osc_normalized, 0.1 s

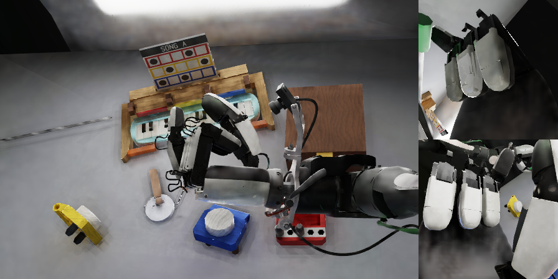R 402 4 238, 73 67 -9, 65 -73 -22, 26, tips 39 100 69, 42 48 75, 22 76 5, 36 77 -8, 48 76 -26. L 477 502 37, 12 -41 -90, 95 30 0, 14, tips 37 -86 63, 37 -44 65, 23 -70 6, 37 -68 -8, 51 -65 -21. Camera 6 -211 719, 56 29 -77, 20 -96 -22

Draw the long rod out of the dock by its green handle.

[0.000, 0.000, 0.000, 0.000, 0.000, 0.000, 0.30, 0.000, 0.000, 0.000, 0.000, 0.000, 0.000, 0.000, 0.000, 0.000, 0.000, 0.000, 0.000, 0.000, 0.000, 0.000, -0.002, -0.003, -0.025, 0.000, 0.000, 0.000, 0.83, 0.000, 0.000, 0.000, 0.000, 0.000, 0.000, 0.000, 0.000, 0.000, 0.000, 0.000, 0.000, 0.000, 0.000, 0.000]
